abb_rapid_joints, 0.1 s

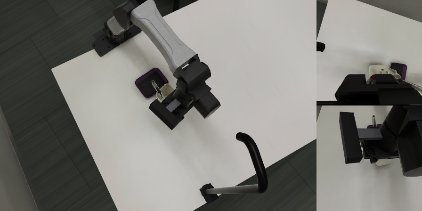R joints 2 118 109 -80 19 82, 395 2 115, 2 -33 -95, -99 -17 3, 1. Camera 569 -225 1041, -23 18 -96, 59 81 1
MoveAbsJ [2.4,118.4,109.0,-80.0,19.1,82.4], vmax, fine, tool0;
g_MoveTo 0.6;

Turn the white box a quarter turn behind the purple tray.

MoveAbsJ [3.4,119.1,109.0,-80.9,20.7,93.7], vmax, fine, tool0;
g_MoveTo 0.0;
